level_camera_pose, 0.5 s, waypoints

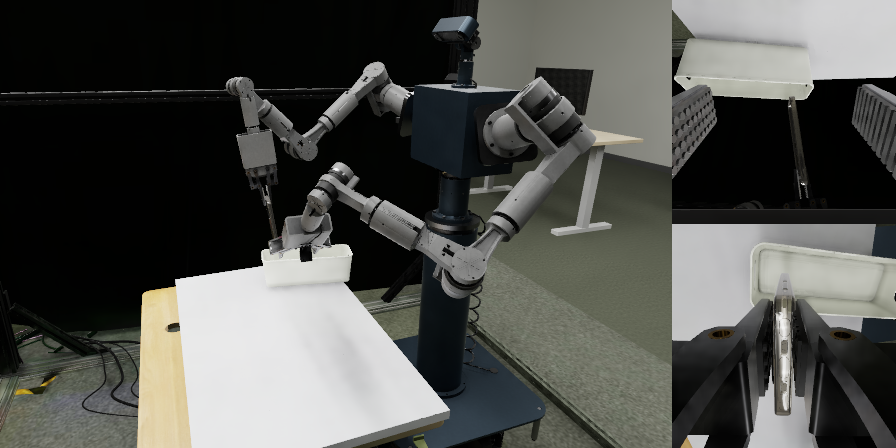R -204 412 1341, 14 99 0, 96 -13 25, 10. L -97 470 1084, -20 64 74, -96 1 -28, 78. Camera 684, 0 34 94, 100 0 0
R449603585514599500596487525010 L476617521480564574404501472078

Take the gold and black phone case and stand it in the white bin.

R447603587515599502597485517004 L476617521480564574404501473081
